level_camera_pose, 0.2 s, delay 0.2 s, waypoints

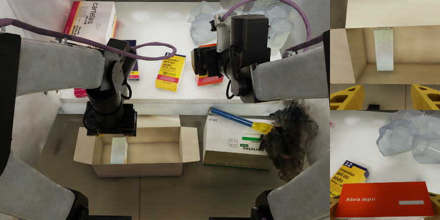R 116 459 485, -19 52 84, 98 2 21, 71. L -121 545 316, -5 99 9, 100 5 1, 49. Camera 711, -1 82 57, 100 1 0
R529615371481552584598502521071 L470636329495599509600505501049

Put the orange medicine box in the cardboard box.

R528611369476556580597512520068 L470633328509598515599493486049
